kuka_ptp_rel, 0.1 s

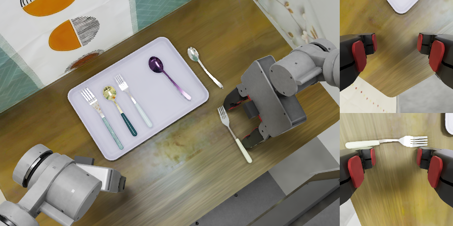R joints 48 112 101 100 -151 -33 99, 286 -178 21, 3 14 -99, 98 -18 0, 106. L joints -62 84 -146 108 30 64 -24, 372 268 97, 0 1 -100, -70 -71 -1, 106. Camera 222 128 1032, 20 -14 -97, -56 -83 0

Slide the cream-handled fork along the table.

R: PTP_REL {A1 -0.07, A2 0.01, A3 0.10, A4 -0.15, A5 0.08, A6 0.03, A7 -0.02}
R: GRIP(105.9)
L: GRIP(105.9)
